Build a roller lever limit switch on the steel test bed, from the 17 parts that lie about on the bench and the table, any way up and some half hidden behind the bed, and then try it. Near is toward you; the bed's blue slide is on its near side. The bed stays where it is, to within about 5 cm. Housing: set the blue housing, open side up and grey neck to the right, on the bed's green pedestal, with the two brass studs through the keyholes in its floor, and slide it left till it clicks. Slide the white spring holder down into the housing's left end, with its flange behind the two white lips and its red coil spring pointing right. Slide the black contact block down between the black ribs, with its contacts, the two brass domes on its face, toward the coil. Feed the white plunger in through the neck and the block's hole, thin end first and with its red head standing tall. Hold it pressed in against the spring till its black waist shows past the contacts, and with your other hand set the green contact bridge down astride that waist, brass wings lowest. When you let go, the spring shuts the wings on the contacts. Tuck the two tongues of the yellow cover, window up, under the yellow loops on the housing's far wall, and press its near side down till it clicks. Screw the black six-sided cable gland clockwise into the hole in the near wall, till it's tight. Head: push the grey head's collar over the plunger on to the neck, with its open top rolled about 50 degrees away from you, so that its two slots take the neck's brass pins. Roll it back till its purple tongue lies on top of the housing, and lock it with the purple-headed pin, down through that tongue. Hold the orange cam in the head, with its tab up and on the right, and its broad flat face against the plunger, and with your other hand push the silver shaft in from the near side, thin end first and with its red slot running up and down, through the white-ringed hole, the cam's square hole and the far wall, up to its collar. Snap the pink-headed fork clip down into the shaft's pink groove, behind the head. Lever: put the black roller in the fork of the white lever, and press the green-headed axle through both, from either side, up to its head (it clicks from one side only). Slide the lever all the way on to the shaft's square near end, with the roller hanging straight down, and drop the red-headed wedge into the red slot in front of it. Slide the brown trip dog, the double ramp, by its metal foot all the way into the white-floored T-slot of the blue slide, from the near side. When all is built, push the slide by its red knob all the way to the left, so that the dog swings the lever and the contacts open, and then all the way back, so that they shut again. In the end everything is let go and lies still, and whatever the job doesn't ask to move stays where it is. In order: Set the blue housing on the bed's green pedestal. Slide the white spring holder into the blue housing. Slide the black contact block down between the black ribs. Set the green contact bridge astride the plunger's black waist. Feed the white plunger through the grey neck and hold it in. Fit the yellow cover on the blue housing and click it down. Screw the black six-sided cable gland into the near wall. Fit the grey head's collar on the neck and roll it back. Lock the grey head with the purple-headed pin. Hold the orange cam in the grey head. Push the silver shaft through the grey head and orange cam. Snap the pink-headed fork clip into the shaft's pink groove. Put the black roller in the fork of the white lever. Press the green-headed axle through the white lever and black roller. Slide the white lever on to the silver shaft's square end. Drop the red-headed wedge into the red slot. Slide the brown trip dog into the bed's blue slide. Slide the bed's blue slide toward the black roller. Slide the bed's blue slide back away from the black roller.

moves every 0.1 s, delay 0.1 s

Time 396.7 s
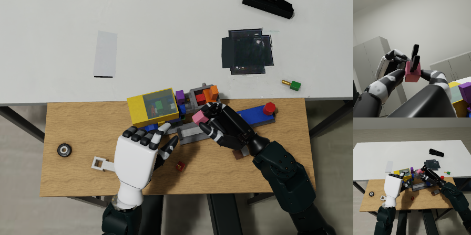C573 R514693305411455496480532593019e587735237 L501691297573509567473412540037e457748211

R486495495492501510490e491504497
R488494498491501511490e495502498
R490497498493501508490
R494496499494502508490
R491496497493501509490e492503497
